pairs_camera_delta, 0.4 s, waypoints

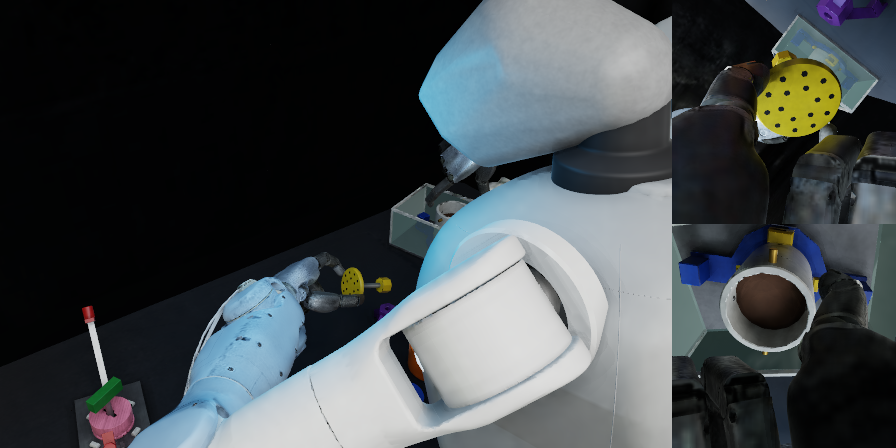R 255 -58 1308, 1 58 81, 100 2 -3, 92, tips -67 -40 198, -69 -147 199, -27 -76 98, -7 -80 92, 11 -87 83. L 17 109 1022, 70 32 64, -45 -50 74, 57, tips -55 64 199, -56 135 200, -22 76 100, -3 78 94, 16 85 83. Camera 797, 0 -84 -55

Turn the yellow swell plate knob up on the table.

R: position x=+0 y=+0 z=+0 grip=+2 thumb thumb_x=+0 thumb_y=+0 thumb_z=+0 index index_x=+0 index_y=+0 index_z=+0 middle middle_x=+0 middle_y=+0 middle_z=+0 little little_x=+0 little_y=+0 little_z=+0 | L: position x=-16 y=+25 z=-32 rotation rx=+11.5 ry=-2.7 rz=-22.0 grip=-14 index index_x=+0 index_y=+0 index_z=+0 middle middle_x=+0 middle_y=+0 middle_z=+0 ring ring_x=+0 ring_y=+0 ring_z=+0 little little_x=+0 little_y=+0 little_z=+0
